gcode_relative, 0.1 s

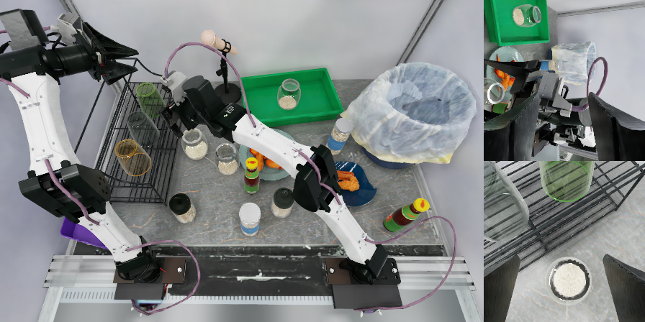R 416 227 214, 53 74 -41, 81 -58 1, 87. L 422 300 420, 67 -68 -30, 1 -39 92, 48. Camera -115 15 860, 50 3 -87, 1 -100 -3

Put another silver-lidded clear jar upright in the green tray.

T1 G91 G1 X-0.1 Y-0.2 Z-5.4 A-0.2 B0.0 C-0.2 S88.0
T2 G91 G1 X0.0 Y0.0 Z0.0 A0.0 B0.0 C0.0 S48.2
